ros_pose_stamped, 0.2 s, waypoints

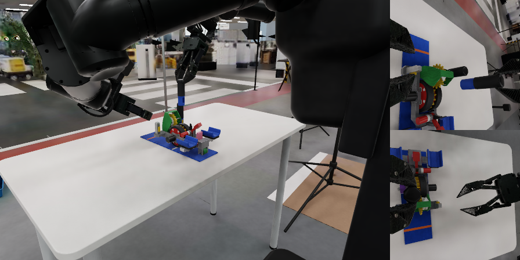R 478 -18 245, 2 50 -87, 100 -5 -1, 27. L 509 128 144, 24 -84 -49, -97 -17 -19, 36. Camera -232 644 403, 65 -68 -34, -72 -70 0
right_pose: {position: {x: 0.4782, y: -0.0185, z: 0.2454}, orientation: {x: -0.702, y: -0.664, z: -0.183, w: 0.180}}
right_gripper: {position: 0.0268}
left_pose: {position: {x: 0.5093, y: 0.1281, z: 0.1438}, orientation: {x: 0.629, y: -0.592, z: 0.433, w: 0.258}}
left_gripper: {position: 0.0360}

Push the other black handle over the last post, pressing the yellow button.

right_pose: {position: {x: 0.4980, y: 0.0281, z: 0.2459}, orientation: {x: -0.696, y: -0.670, z: -0.185, w: 0.179}}
right_gripper: {position: 0.0000}
left_pose: {position: {x: 0.5126, y: 0.1426, z: 0.1069}, orientation: {x: 0.623, y: -0.593, z: 0.414, w: 0.299}}
left_gripper: {position: 0.0373}
